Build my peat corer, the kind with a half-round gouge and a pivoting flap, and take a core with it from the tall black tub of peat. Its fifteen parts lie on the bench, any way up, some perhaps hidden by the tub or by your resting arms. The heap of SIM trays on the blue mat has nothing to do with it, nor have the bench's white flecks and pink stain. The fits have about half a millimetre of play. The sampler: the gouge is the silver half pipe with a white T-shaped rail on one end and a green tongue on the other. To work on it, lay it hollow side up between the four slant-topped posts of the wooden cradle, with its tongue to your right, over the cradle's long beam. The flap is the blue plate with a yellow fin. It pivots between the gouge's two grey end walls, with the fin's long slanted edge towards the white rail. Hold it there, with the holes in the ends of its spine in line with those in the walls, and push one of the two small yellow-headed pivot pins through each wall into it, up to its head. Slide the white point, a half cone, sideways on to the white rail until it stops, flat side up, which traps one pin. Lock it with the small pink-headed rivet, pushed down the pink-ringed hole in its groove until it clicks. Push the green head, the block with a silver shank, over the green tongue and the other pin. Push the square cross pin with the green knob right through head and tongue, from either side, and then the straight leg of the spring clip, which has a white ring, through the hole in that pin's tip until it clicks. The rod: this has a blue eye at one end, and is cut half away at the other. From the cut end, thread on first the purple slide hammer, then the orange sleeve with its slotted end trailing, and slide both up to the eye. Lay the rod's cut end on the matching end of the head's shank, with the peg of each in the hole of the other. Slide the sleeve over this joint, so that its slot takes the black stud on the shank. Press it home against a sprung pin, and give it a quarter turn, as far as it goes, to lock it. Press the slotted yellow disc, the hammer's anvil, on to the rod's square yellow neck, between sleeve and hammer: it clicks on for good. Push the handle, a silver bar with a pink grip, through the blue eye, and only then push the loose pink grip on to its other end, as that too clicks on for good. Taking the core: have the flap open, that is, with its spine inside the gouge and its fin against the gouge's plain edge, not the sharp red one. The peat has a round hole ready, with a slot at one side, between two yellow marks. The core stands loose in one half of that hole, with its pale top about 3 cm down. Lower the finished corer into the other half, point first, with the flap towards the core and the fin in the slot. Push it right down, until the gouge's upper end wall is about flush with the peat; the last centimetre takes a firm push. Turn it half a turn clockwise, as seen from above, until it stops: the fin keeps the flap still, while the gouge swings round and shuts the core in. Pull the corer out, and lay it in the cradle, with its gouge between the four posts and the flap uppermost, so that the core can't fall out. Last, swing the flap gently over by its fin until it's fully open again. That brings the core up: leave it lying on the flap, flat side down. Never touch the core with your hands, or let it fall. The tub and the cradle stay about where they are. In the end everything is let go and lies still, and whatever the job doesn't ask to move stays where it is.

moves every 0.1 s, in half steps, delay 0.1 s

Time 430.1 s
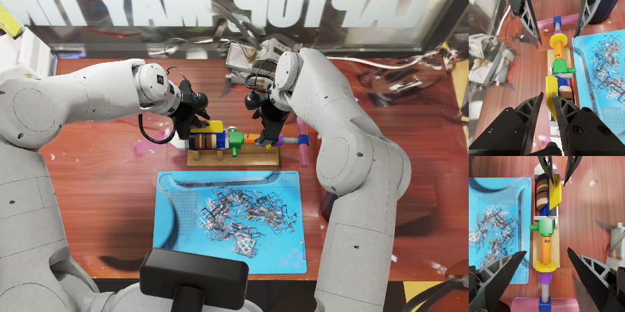C565 R518749388467594499501501600080e553649319 L489748395548586516500518402022e423639334

L504510516
L504512514
L504512510
L504512510
L505512509
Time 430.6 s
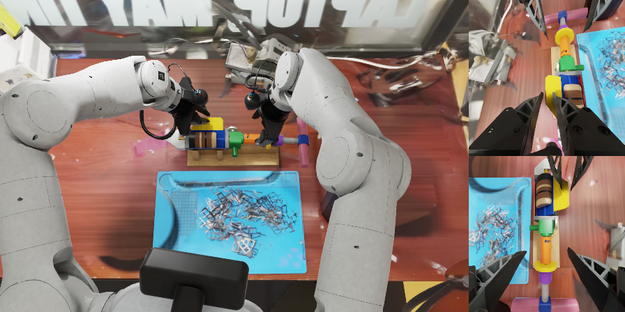C565 R518749388467594499501501600080e553649319 L488751399548586516500518402022e426643336

L504512510
L503514508
L503514506
L505516503
L498500502
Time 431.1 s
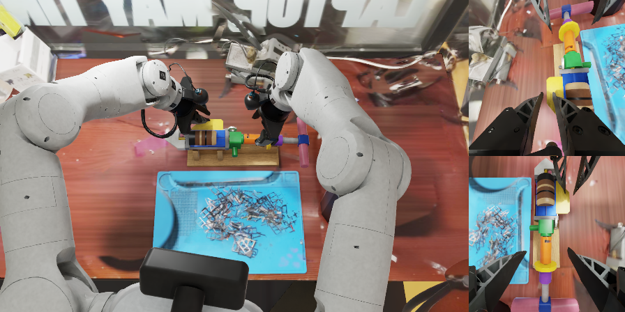C565 R518749388467594499501501600080e553649319 L488754401548586516500518402022e427646337

L490486500
L475460496
L467442493
L456418493500498500540
L450404490500500498540
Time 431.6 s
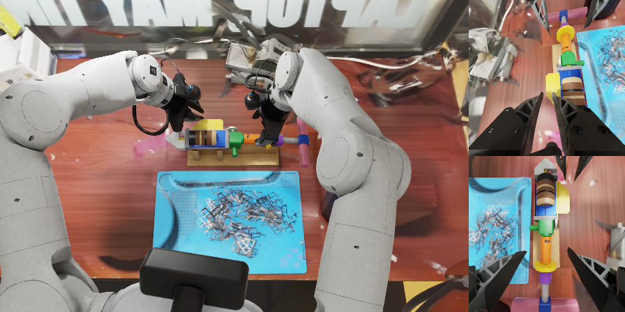C565 R518749388467594499501501600080e553649319 L482745399548587514500517401036e422641334

L469434497502500498540
L490474504502498500525
L500496498500500500512
hold
hold
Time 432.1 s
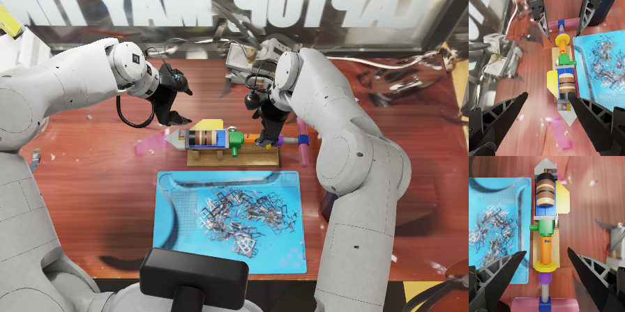C565 R518749388467594499501501600080e553649319 L478737399548586515500517401079e417634330

hold
hold
hold
hold
hold
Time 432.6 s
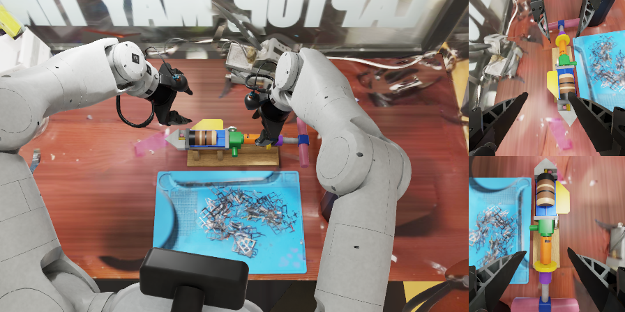C565 R518749388467594499501501600080e553649319 L478736399549586515500517402079e417634330

hold
hold
hold
hold
hold
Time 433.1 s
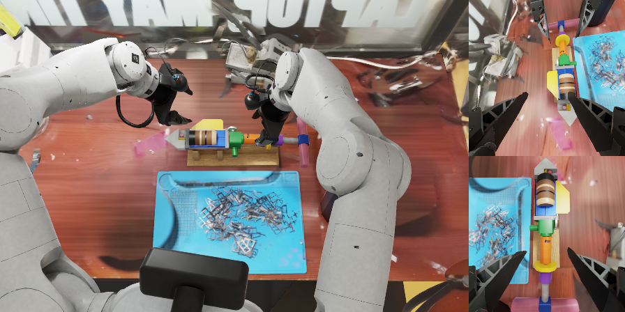C565 R518749388467594499501501600080e553649319 L478736399549586515500517402079e417634330

hold
hold
hold
hold
hold
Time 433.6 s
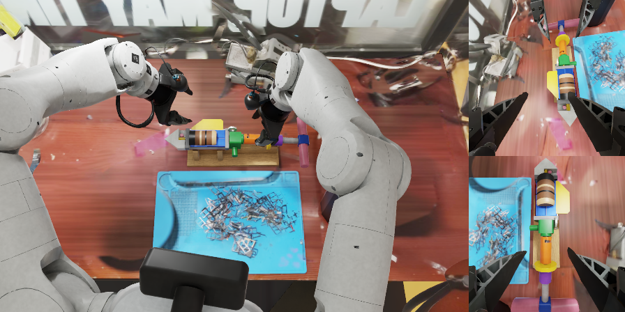C565 R518749388467594499501501600080e553649319 L478736399549586515500517402079e417634330

done
